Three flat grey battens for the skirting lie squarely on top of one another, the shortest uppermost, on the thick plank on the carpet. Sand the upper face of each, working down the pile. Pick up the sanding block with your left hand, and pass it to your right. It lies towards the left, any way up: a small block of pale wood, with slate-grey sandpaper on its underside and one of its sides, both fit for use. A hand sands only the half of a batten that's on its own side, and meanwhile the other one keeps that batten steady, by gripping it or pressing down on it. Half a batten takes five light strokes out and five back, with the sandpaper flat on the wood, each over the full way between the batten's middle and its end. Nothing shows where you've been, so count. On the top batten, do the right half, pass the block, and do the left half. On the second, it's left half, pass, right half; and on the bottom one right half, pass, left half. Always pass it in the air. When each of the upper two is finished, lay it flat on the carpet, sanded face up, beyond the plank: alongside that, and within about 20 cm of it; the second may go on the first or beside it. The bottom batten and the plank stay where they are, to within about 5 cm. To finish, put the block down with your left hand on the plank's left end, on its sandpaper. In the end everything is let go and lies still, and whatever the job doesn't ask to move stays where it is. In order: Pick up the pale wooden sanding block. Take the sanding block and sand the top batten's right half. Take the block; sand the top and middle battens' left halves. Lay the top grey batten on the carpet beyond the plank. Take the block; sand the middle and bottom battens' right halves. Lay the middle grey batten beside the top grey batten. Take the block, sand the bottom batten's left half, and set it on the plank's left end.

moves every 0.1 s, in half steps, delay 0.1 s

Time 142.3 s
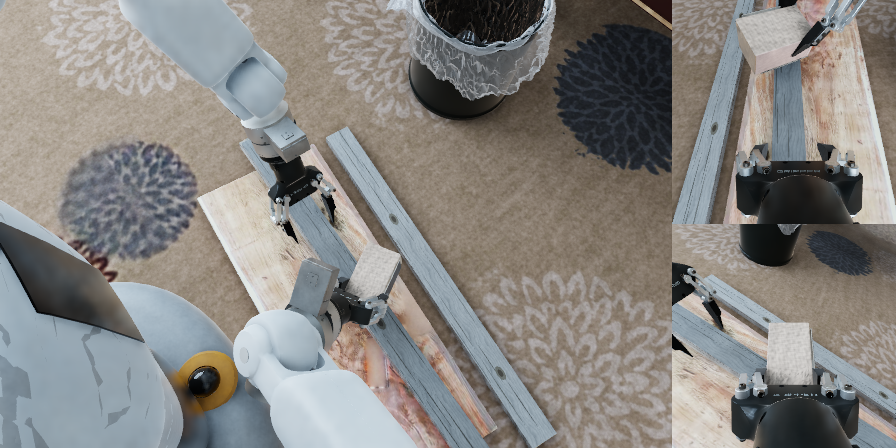C568 R517753326541579546585485449058e536659222 L496768351527586457417498445072e434621385

R481534495503536532490 L503502500
R491532496501520518490 L504500498500500500460
R496524499501506506490 L506498499500500500460
R497516500 L504498498500500500460
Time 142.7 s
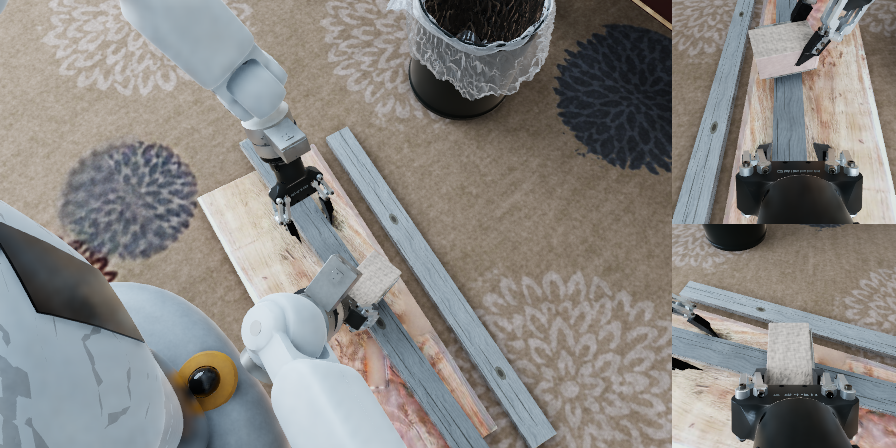C568 R515758325535585539574501432058e531663220 L496768351527586457417499445055e434622385

R494510501 L500500497500502500460
R496508502 L500500497500500500460
R494510501 L501500498500500500460
R496510499
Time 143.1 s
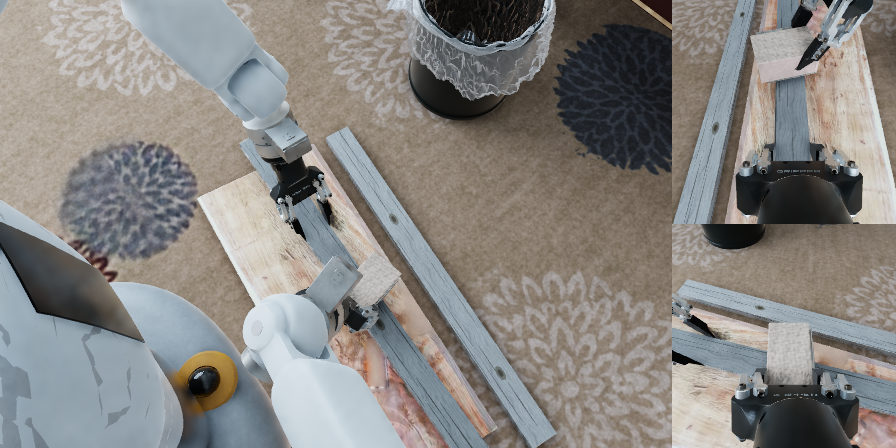C568 R515760325535585539573501432058e530664221 L496768351527586458417499445048e434622385

R494508498
R494506501
R494504501
R494502501
